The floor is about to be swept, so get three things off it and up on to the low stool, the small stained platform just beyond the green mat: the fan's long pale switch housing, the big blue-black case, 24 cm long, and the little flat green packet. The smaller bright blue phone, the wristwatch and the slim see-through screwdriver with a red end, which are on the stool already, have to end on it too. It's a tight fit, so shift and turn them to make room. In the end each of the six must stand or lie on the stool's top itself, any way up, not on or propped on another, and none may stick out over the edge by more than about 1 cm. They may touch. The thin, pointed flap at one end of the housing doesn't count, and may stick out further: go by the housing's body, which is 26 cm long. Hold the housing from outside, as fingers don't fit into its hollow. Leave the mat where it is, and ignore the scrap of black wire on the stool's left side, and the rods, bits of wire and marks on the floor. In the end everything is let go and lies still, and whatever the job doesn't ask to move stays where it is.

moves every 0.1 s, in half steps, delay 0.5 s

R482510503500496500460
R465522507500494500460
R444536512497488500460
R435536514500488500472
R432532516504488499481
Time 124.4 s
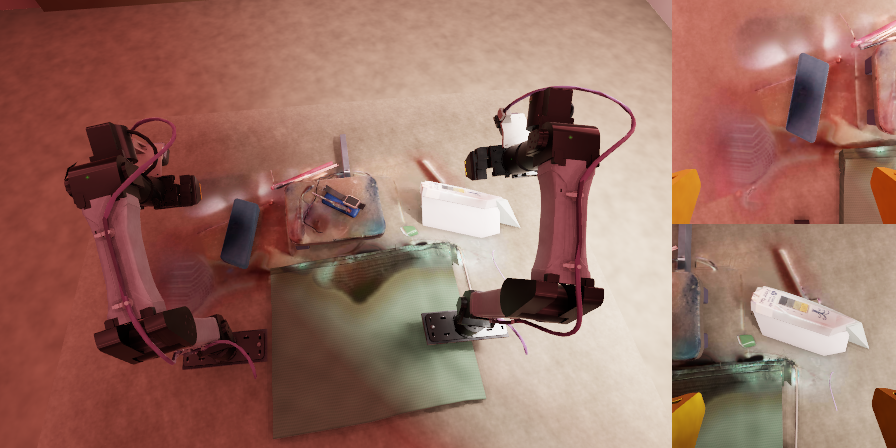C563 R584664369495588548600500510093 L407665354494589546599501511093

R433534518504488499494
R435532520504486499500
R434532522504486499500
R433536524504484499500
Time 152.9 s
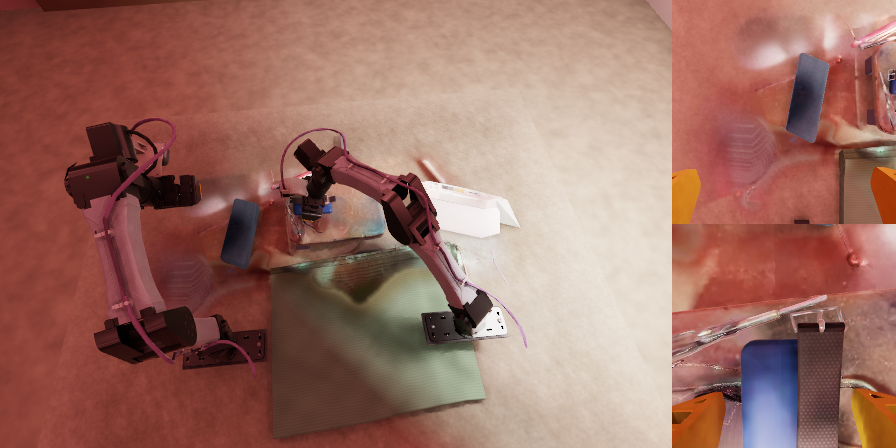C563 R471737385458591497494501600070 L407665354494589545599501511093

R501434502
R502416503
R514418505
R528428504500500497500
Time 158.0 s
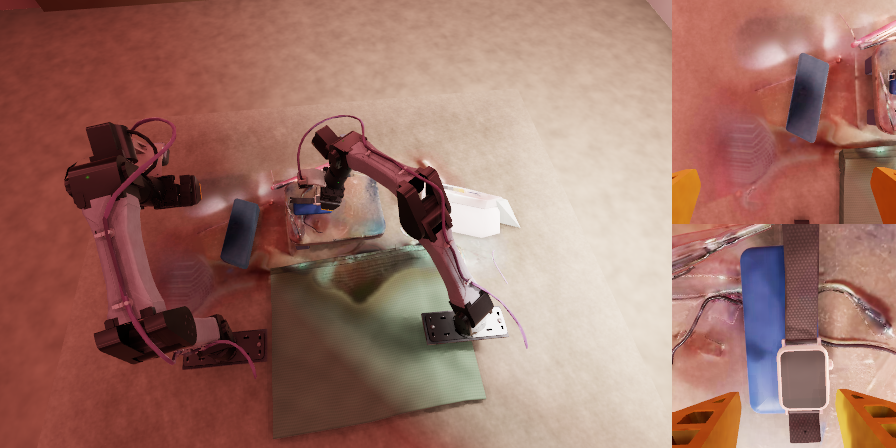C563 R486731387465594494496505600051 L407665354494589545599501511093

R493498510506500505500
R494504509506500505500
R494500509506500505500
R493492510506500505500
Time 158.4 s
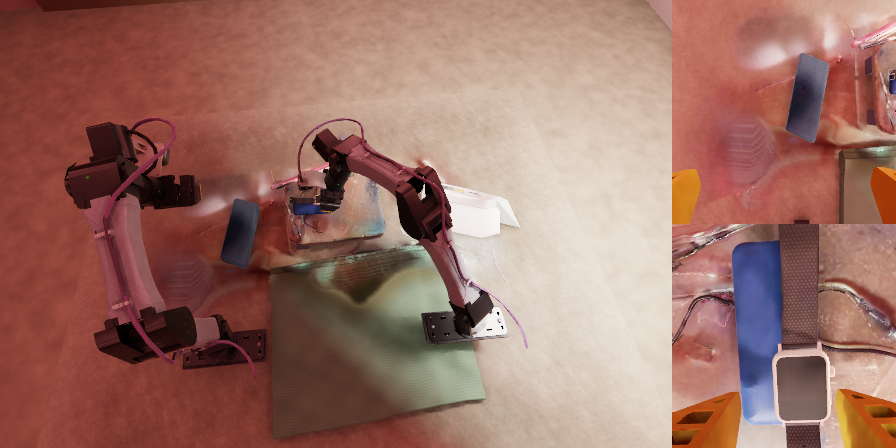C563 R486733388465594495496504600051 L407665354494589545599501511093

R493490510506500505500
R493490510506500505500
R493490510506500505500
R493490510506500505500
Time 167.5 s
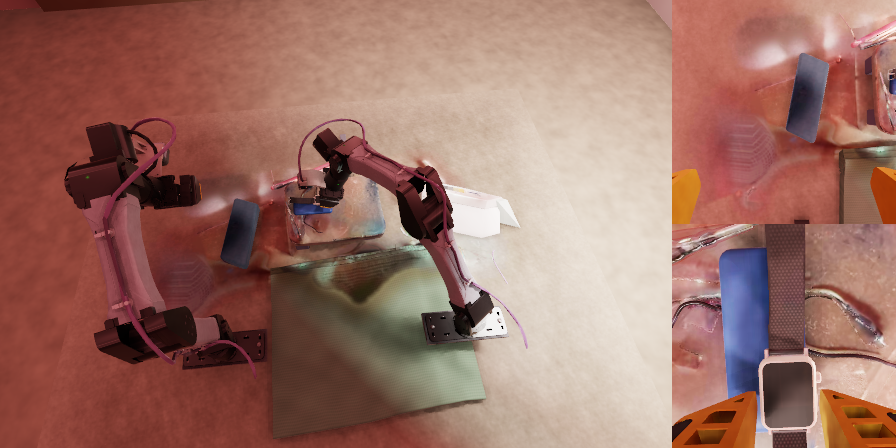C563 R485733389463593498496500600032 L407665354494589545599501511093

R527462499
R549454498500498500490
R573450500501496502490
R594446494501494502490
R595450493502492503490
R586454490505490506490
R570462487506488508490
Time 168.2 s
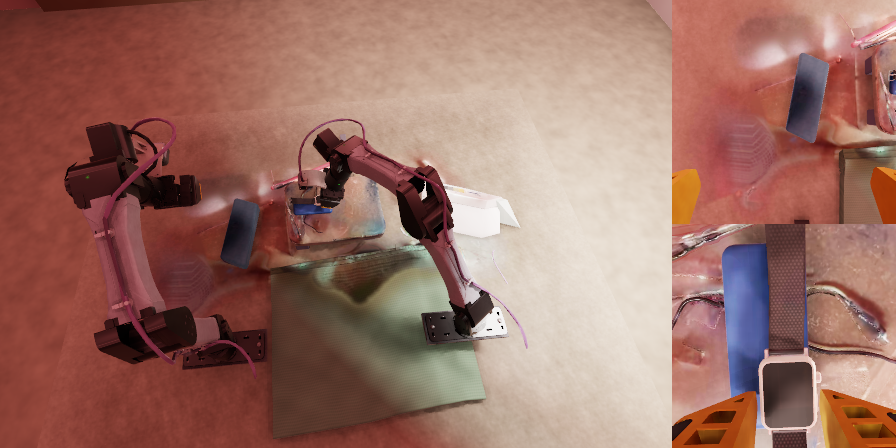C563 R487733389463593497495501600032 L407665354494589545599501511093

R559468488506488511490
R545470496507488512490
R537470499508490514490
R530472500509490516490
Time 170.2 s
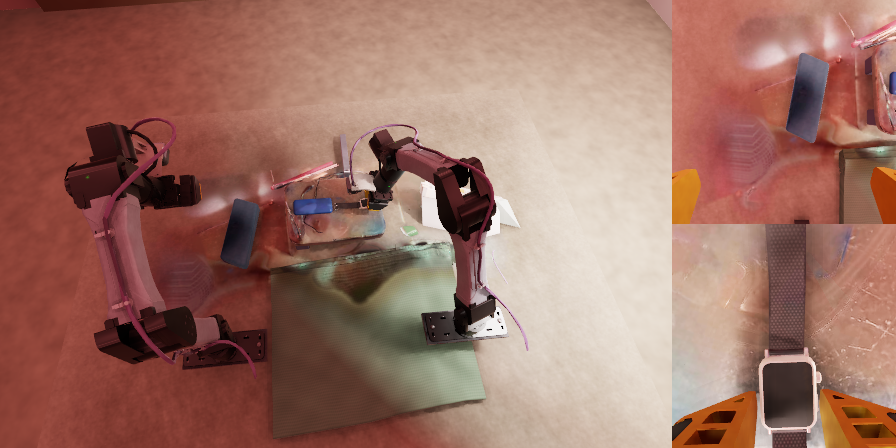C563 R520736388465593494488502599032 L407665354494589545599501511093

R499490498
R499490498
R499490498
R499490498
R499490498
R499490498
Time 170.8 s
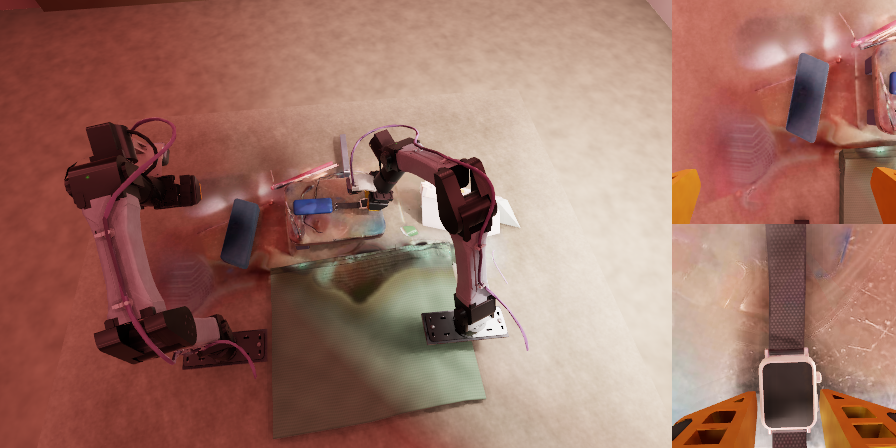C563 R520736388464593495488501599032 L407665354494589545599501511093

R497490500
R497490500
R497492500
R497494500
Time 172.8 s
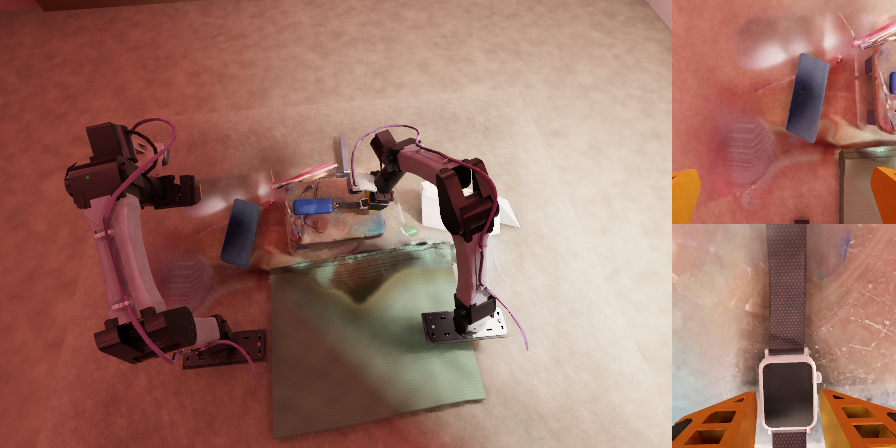C563 R520735387463593495488501599035 L407665354494589545599501511093

R499484506 L502518506497500500500
R501462504 L506536511497502500500
R502438503502518499500 L510560520494504499500
R508418501502534499500 L512572526493504500500
R516424498500548497500 L511570532496504501500
R525446493496558495500 L509570536497502502500
R535480486491562492500 L506572538494502502500
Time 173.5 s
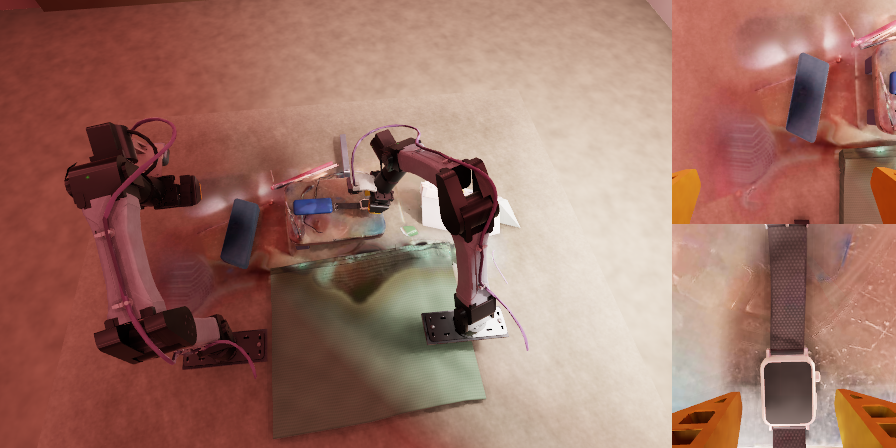C563 R520735387463593494488501599049 L408667354495590544599500510093

R544508485489566488500 L505576539492502503500
R544516492492566489500 L503580540490502503500
R543510500497568490500 L505584536490502503500
R540506507501568492500 L505584536490504503500
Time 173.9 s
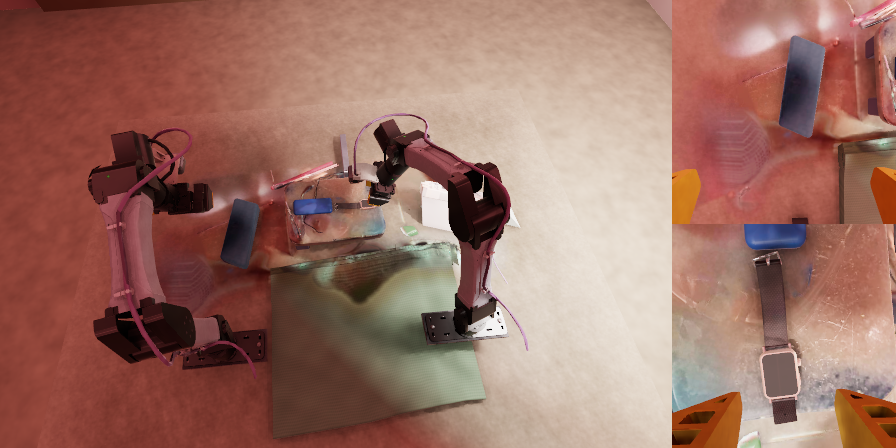C563 R520720388459591505504497600049 L411680356499592538600499506093

R538506511504568492500 L505584534490504503500
R538510514504570492500 L505584534488504504500
R537514512503570490500 L507586532488504504500
R537516512501570492500 L507586532485506504500
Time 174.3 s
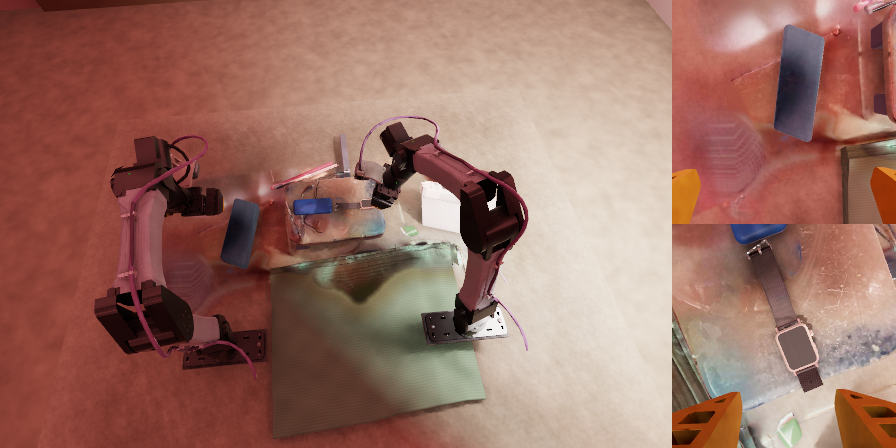C563 R525720383464593508531504595049 L413692361500595532600499503093

R534514509504568492500 L507588530485506504500
R534516509504568492500 L506588528485506504500
R532516509504568492500 L508588524486506505500
R530516510504568492500 L510588523486506505500
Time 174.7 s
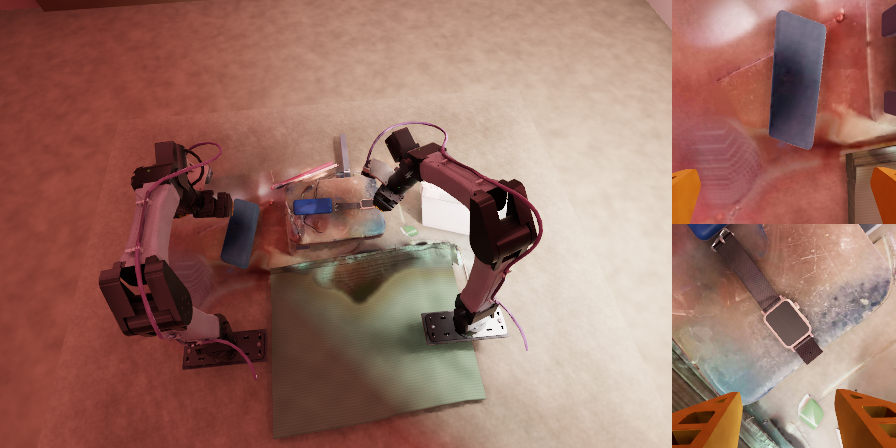C563 R529720383469594517557504582049 L415704365502597526600498499093

R529518508504568492500 L510590523486506505500
R528518507504568492500 L507584520488504504500
R528518507506568491500 L505580516488504504500
R528518507507568492500 L504568512489504506500
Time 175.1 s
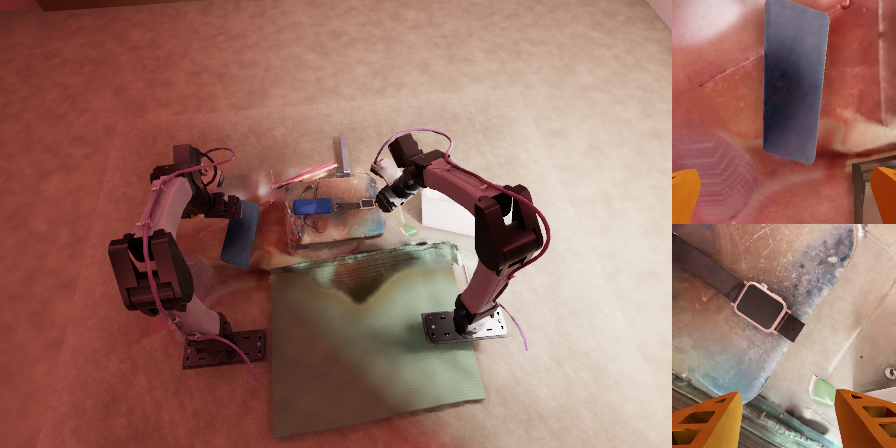C563 R534722382477595523579505561049 L417717370503598519600498496093

R529520505507568492500 L504560509491504504500
R529522505506568491500 L505550506491504504500
R529520505506568491500 L502544506494502505500
R528524504506568491500 L501538504494502505500
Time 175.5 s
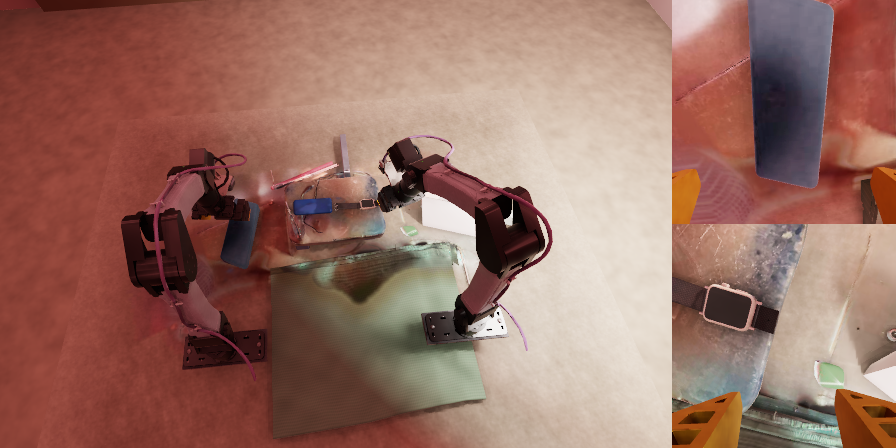C563 R537724382485596526593505535049 L419729374503599513600498493093

R531530501503568490500 L501534504495502504500
R533538497500568490500 L500526500495502504500
R534544495498568487500 L499518498495500504500
R536550491495568486500 L499514496495500504500
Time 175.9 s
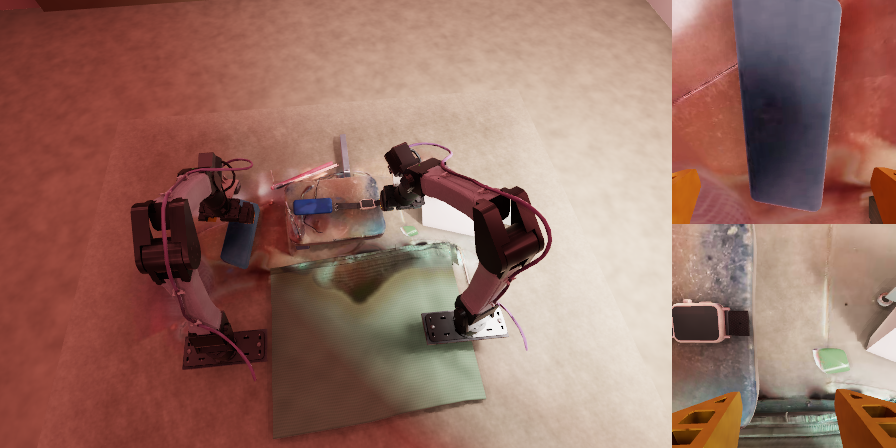C563 R539725382493596528600505507049 L420736375503599510600498492093

R534552489494566485500 L500514493494500505500
R537548489494566485500 L500514493492500503500
R536544491495566486500 L500514493492500503500
R536540491496566485500 L498512494494500502500
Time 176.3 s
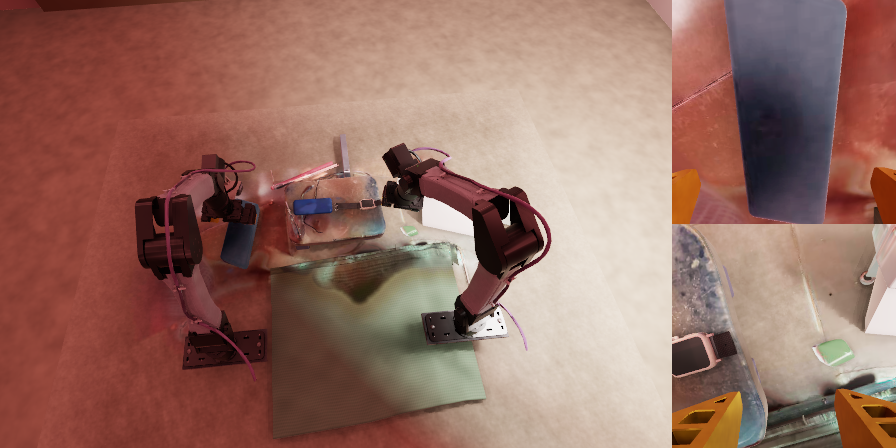C563 R541726383499595530597508477049 L420739377503599510600498491093

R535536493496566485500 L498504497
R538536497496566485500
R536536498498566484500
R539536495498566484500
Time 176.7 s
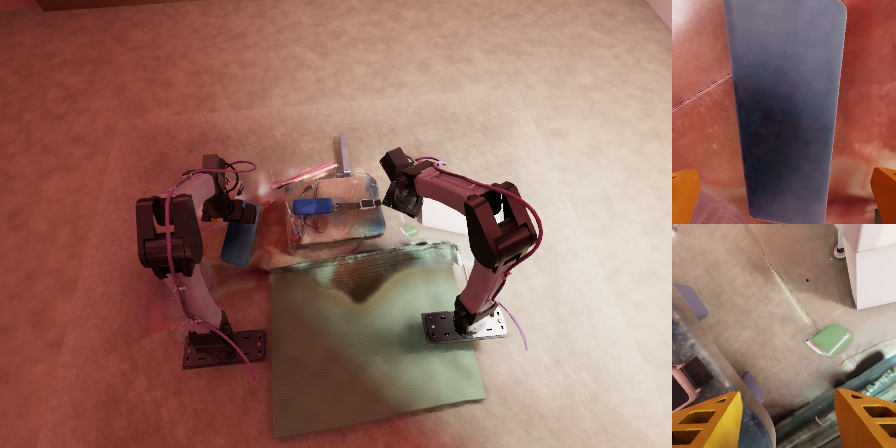C563 R544731381507597525586507450049 L420740376502600509600499491093

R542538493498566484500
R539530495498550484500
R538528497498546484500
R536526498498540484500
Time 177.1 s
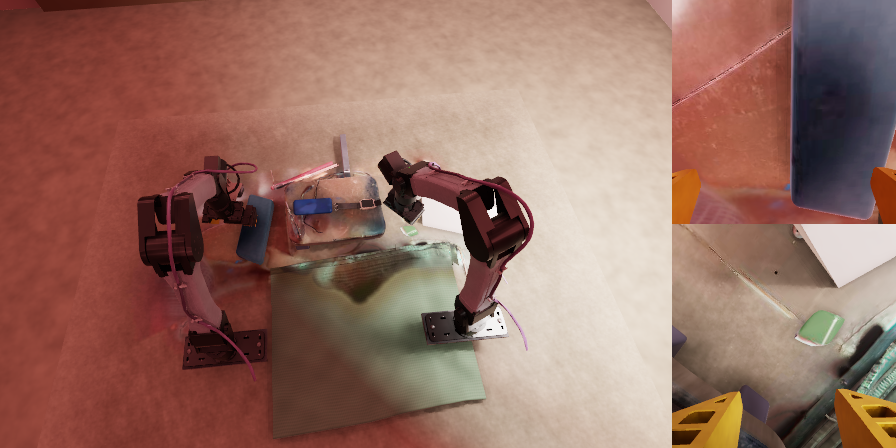C563 R546735380512597519569506428049 L420741376501600508600500491093

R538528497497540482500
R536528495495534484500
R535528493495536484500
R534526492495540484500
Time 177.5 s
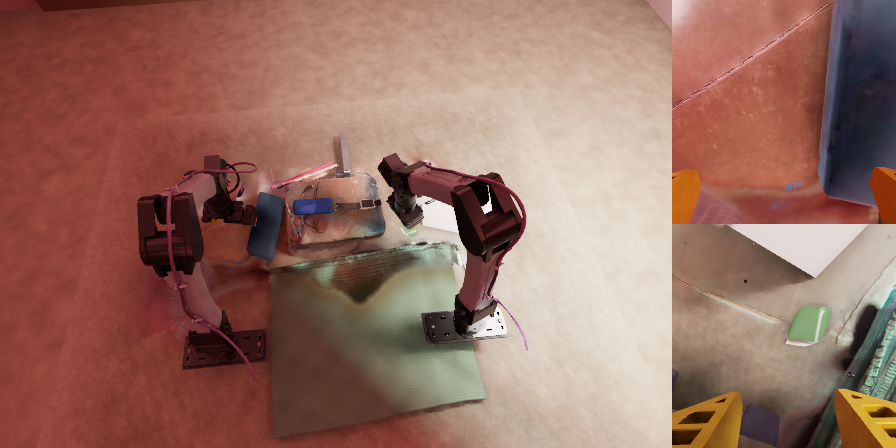C563 R548739379515598514549505413049 L420740376501600508600500491093

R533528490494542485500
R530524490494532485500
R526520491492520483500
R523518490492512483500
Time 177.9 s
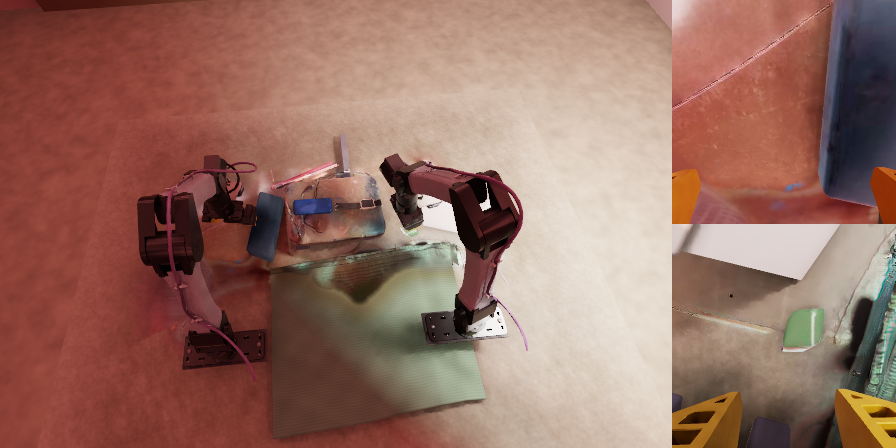C563 R550741379517598511534505406049 L420740376501600509600500491093

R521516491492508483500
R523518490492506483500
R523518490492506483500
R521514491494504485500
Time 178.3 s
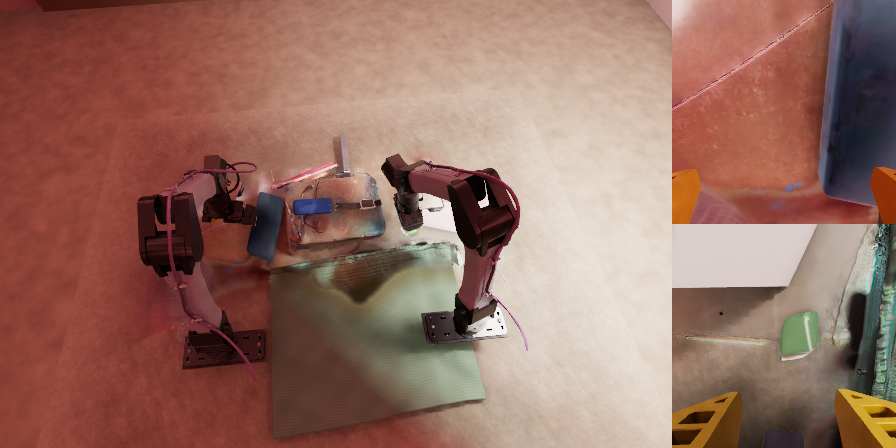C563 R552742379518598509520505402049 L420740376501600508600500491093

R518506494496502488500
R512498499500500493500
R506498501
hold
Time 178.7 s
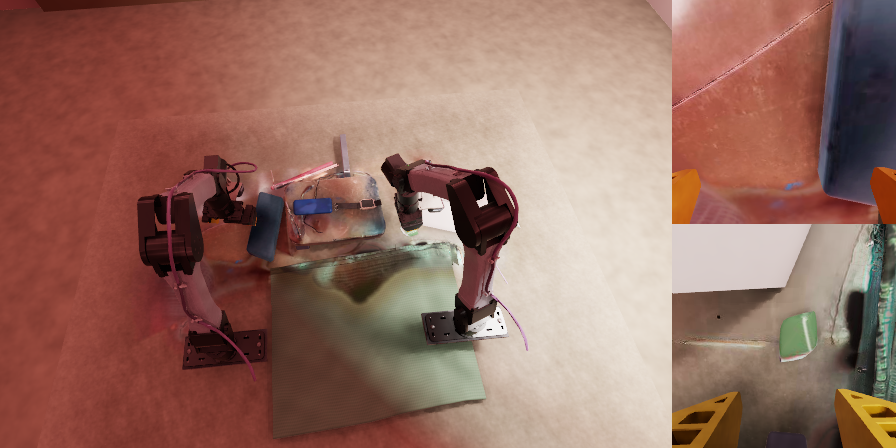C563 R552743379520598506518503402049 L420740376501600508600500491093

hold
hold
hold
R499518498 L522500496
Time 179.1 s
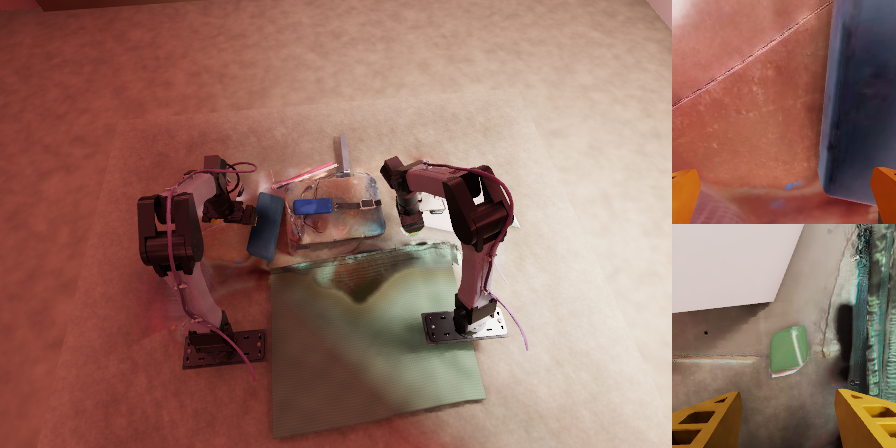C563 R555744378525597504517500401049 L420740376501600508600500491093

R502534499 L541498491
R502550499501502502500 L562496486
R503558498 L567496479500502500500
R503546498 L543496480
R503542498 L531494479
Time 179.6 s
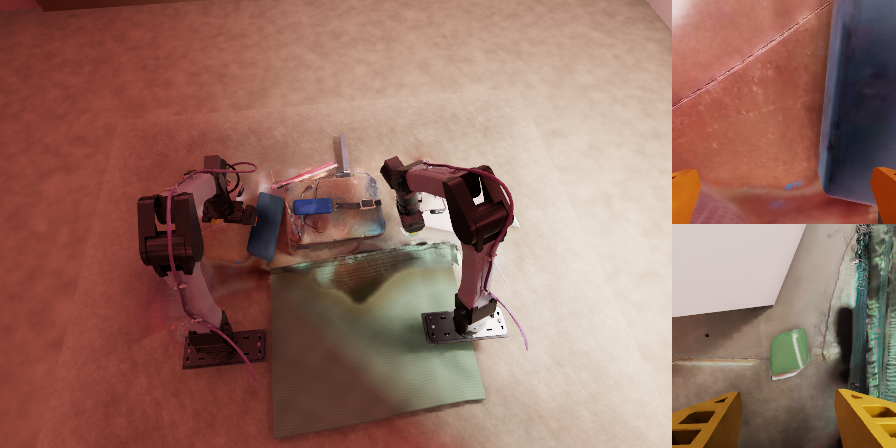C563 R555744378525597505517500401049 L420740376501600508600500491093

R501542502504504502500 L527488479
R503538498 L518488481
R505540496 L521488481
R505538496 L520486483
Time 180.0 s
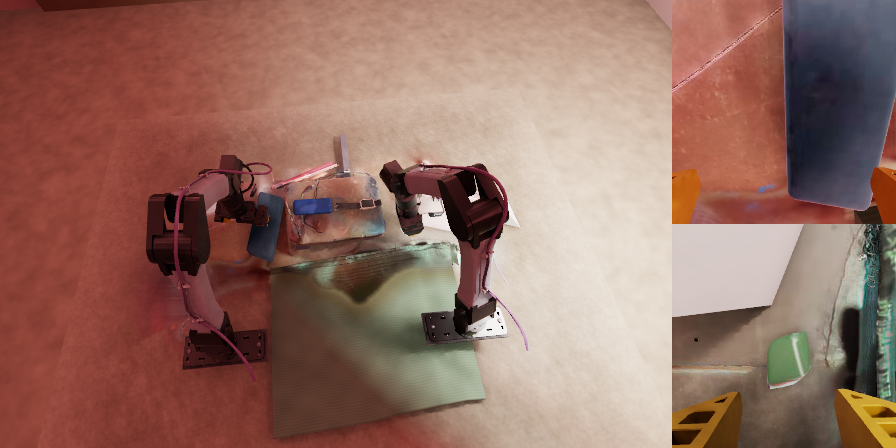C563 R555750378526597503517499401049 L431741375502600507599499487093

R505532496 L512486483
R505532494 L511486484
R505532494 L508486487
R505530494 L505486486
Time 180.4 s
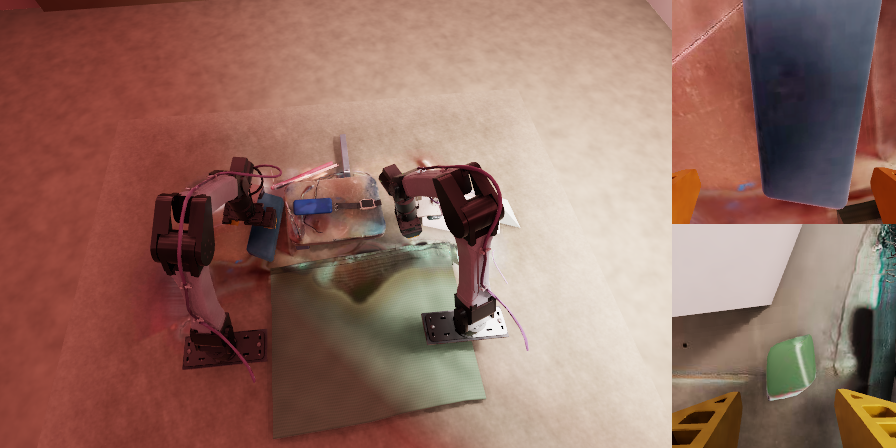C563 R555754378526597504516500401049 L436741374502600506599498488093

R505530494 L502488486
R505530494 L496488488
R505526494 L493488488
R507526492 L493488488
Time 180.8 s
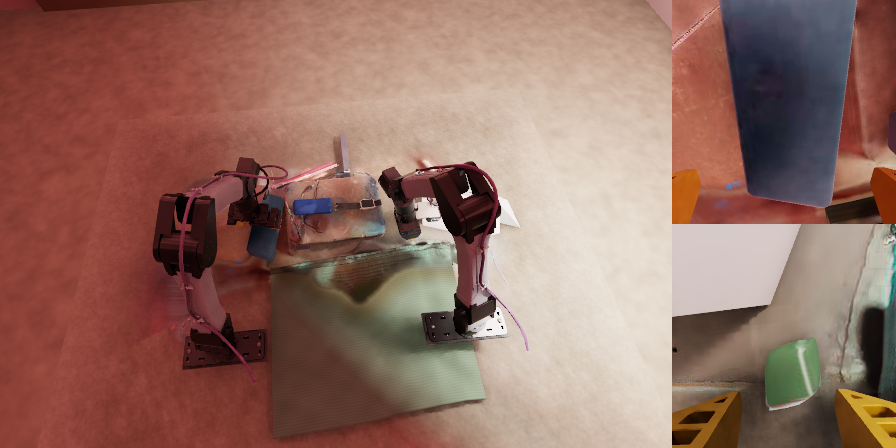C563 R555757379525597504516500401049 L439741374502600506599498489093

R507526492 L493488488
R507524492 L494488492
R507520492 L496492498
R507516492
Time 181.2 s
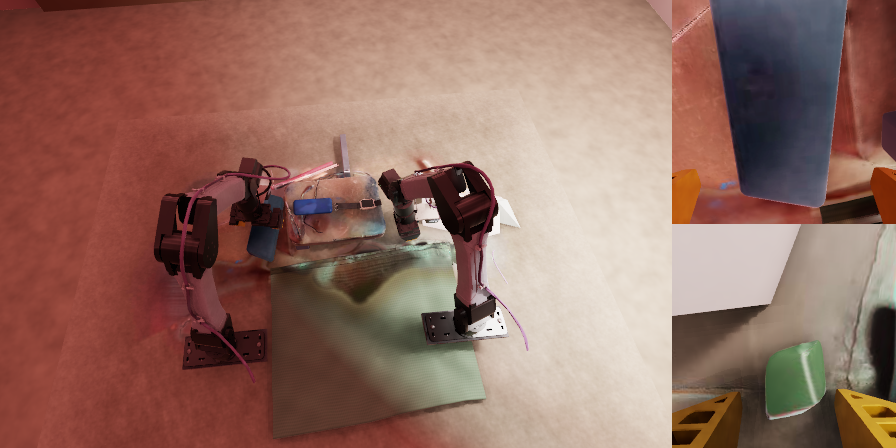C563 R555759379525597504516500401049 L440741374502600506599498489093

R507516492
R507514492
R506514491
R507512492
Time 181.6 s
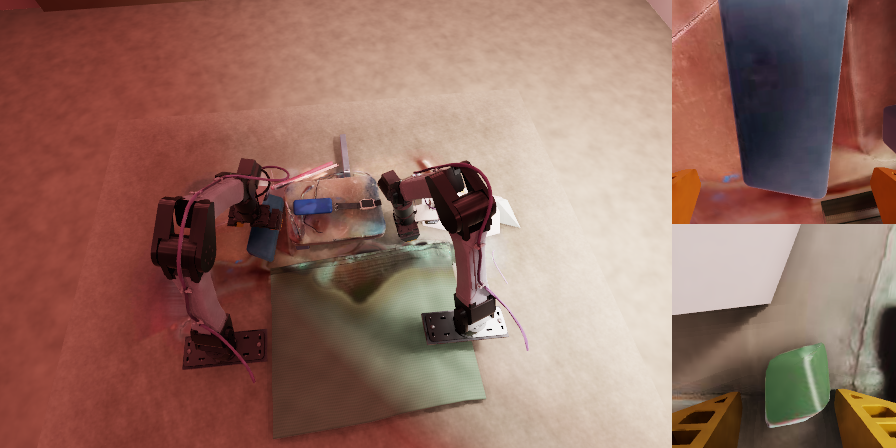C563 R555761379525597505516501401049 L439739372501600508599500490093

R505510494
R505510494
R505510494498500501473
R505510494498500501473
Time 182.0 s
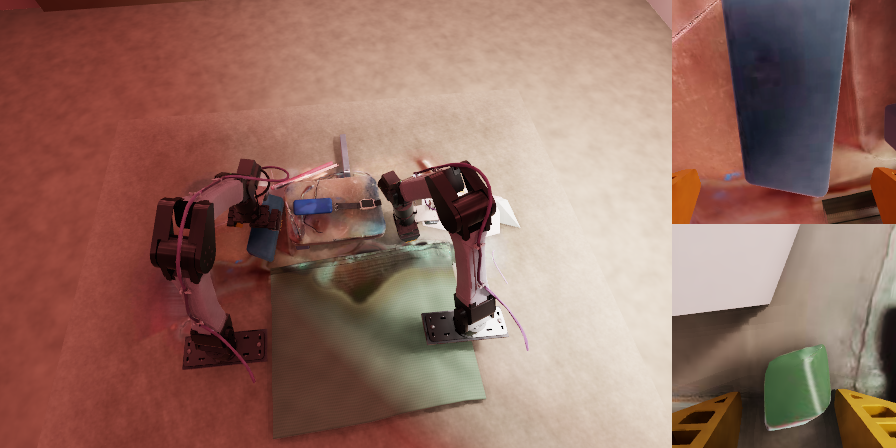C563 R555761379525597505516501401049 L439739372501600508599500490093

R503510498501500502484
R504510495501500502487
R502510496501500502487
R502510496501500502487
R500492497500498500490
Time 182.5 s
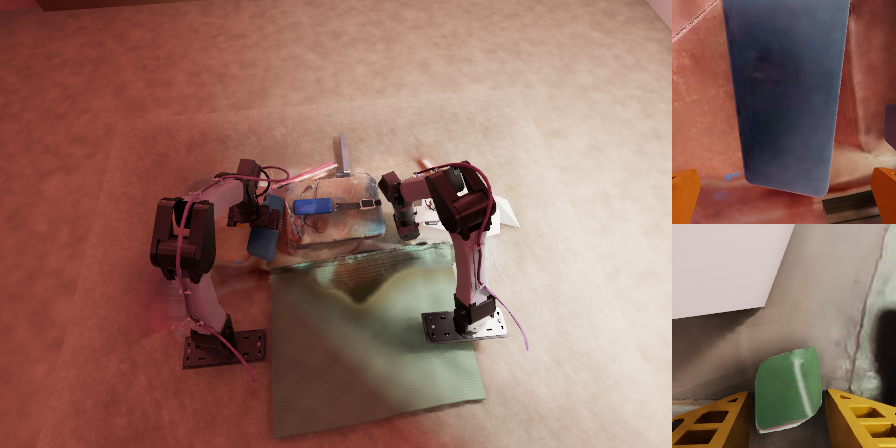C563 R555761378526597504515500401036 L439739372501600508599500490093

R498472501500494500490
R492452506500478500490
R487434512500464500490
R482420516501452502490
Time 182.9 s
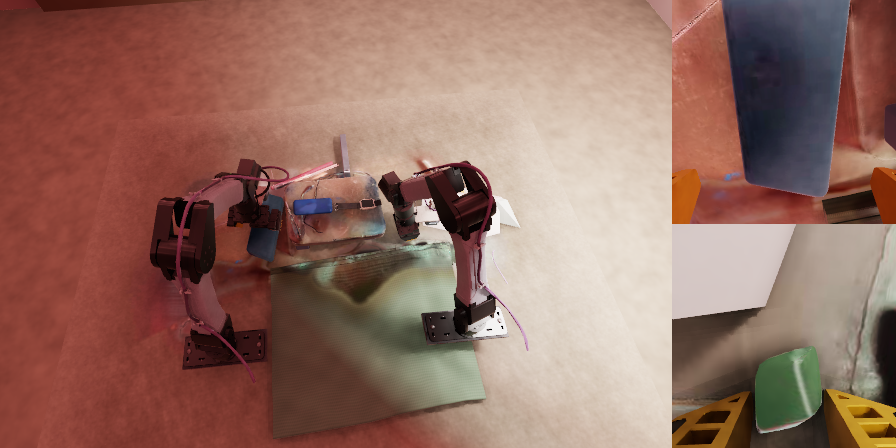C563 R555761378525597504515501401036 L439739372501600508599500490093

R477412523503444500490
R475414524503440500490
R474418525503438500490
R469420526503436500490
R467418530504436502490
R465418529504436502490
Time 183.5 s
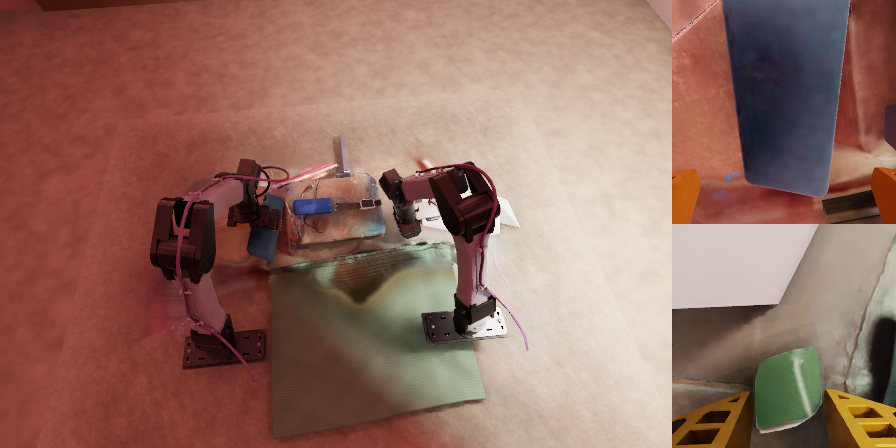C563 R554756379524597508530500405036 L439739372501600508599500490093

R465418529505436504490
R463420528505436504490
R461422527506436505490
R456424528505436506490
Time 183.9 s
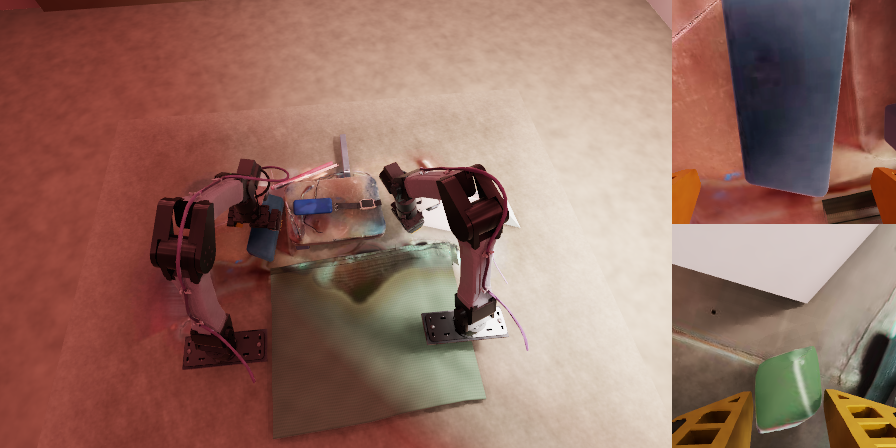C563 R553749381522597512554498416036 L439739372501600508599500490093

R453426531506436508490
R447428533504434509490
R444428532504434509490
R441430535506434511490
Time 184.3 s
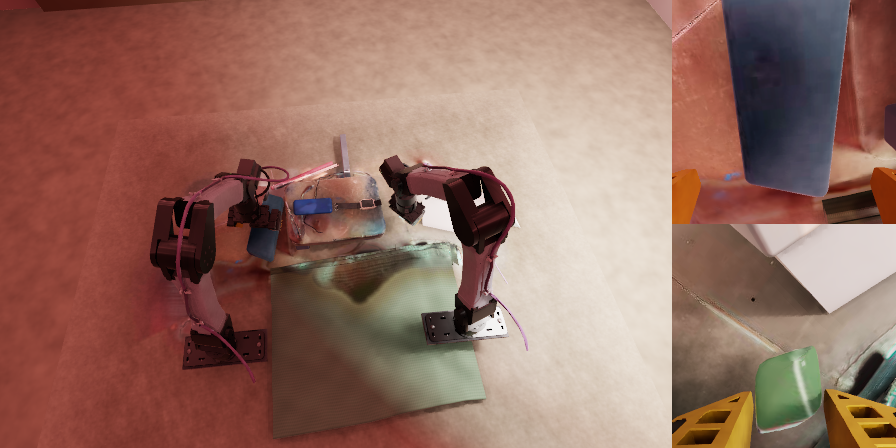C563 R551743384520597517574497433036 L439739372501600508599500490093

R441434535506434511490
R438442534506434511490
R437446536506434511490
R435454537503434510490
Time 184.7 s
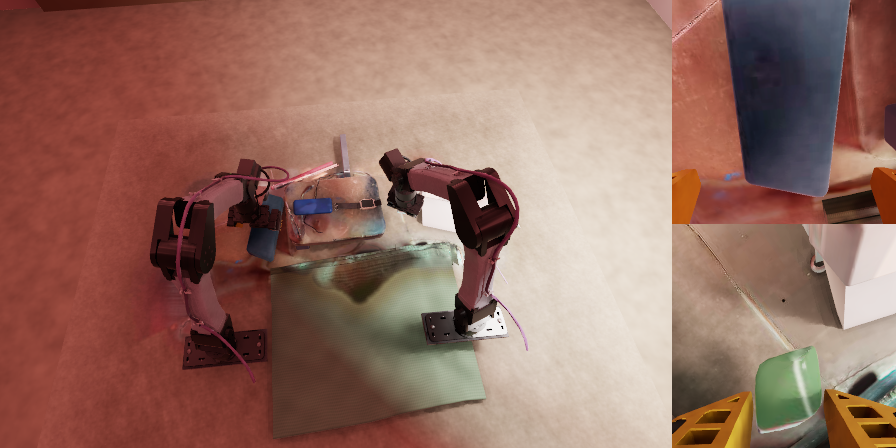C563 R548739387515597520589495455036 L439739372501600508599500490093

R434464535502434509490
R434476535500434510490
R434484532499434508490
R431482535499434508490
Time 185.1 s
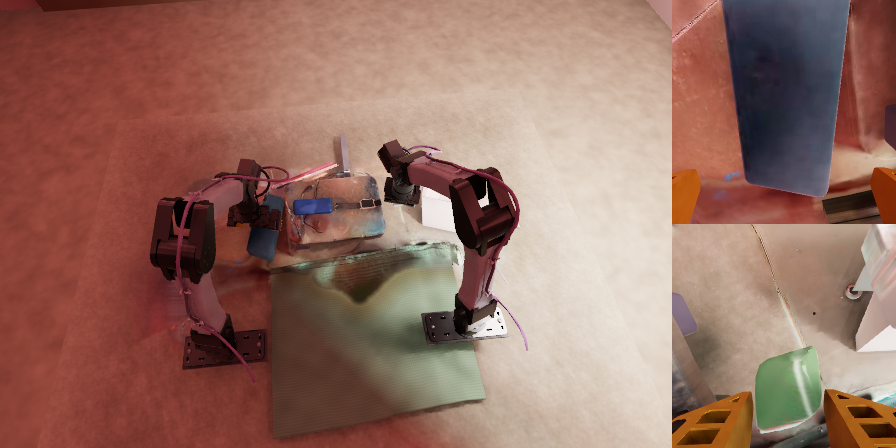C563 R543734392508597524598496481036 L439739372501600508599500490093

R431478538502436509490
R441476528503450510490
R443478521502456509490
R446480518500460510490
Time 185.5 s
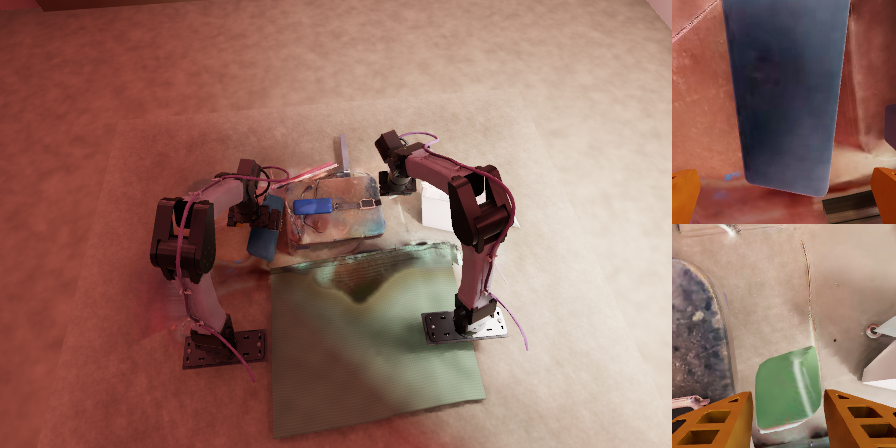C563 R538732397501597525600497507036 L439739372501600508599500490093

R444480522500462510490
R446482518501466512490
R450482513501470512490
R450480513501472512490
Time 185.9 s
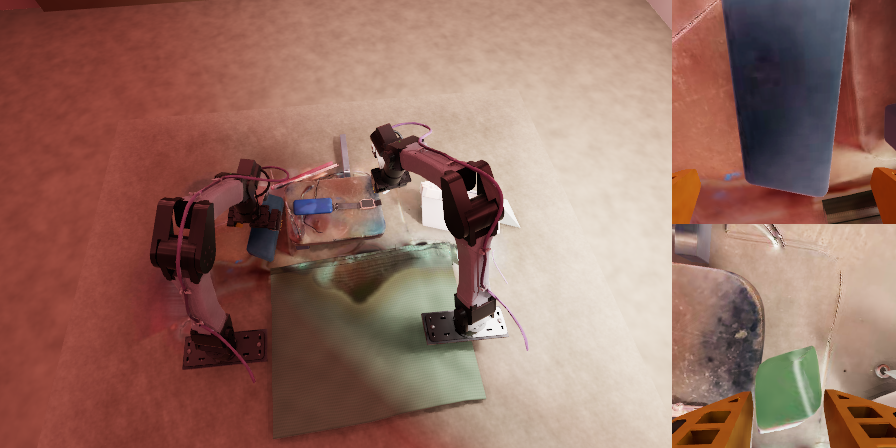C563 R533732401496597524596496529036 L439739372501600508599500490093

R453480511503476510490
R454482512503480510490
R454486509503484510490
R456486508501486512490
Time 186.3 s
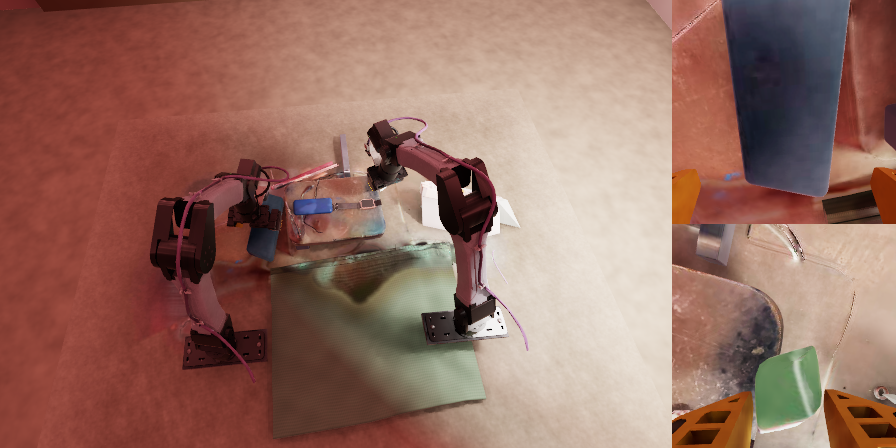C563 R530733404494597523591497540036 L439739372501600508599500490093

R459484506502488513490
R462478506502488513490
R462476506504490512490
R462476506504490512490
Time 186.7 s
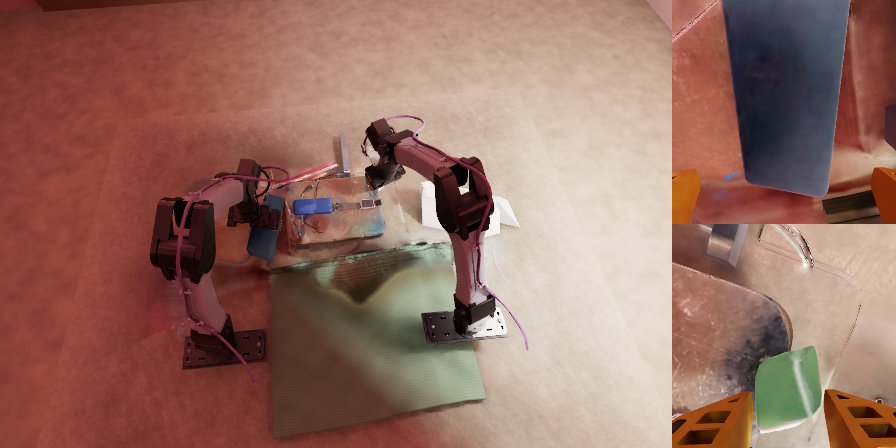C563 R529734405493597522589496545036 L439739372501600508599500490093

R463476508504490512490
R468478507503492510490
R478486504503494508490
R490496500
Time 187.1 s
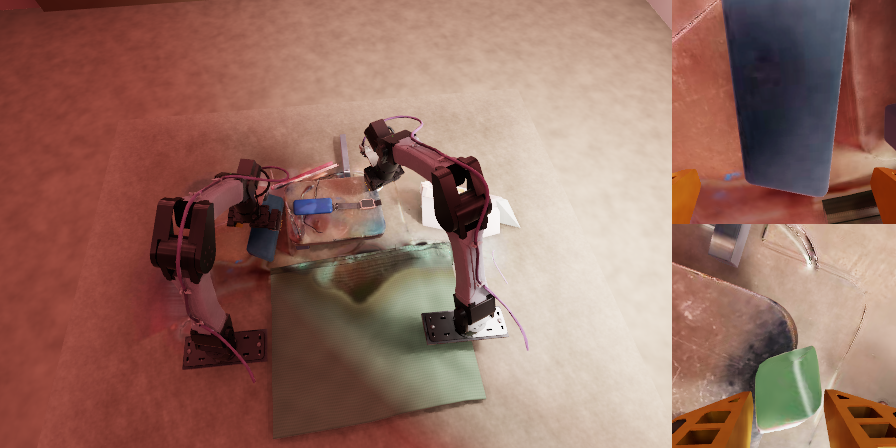C563 R529735405493597521589497546036 L439739372501600508599500490093

hold
hold
R503502498
R503502498
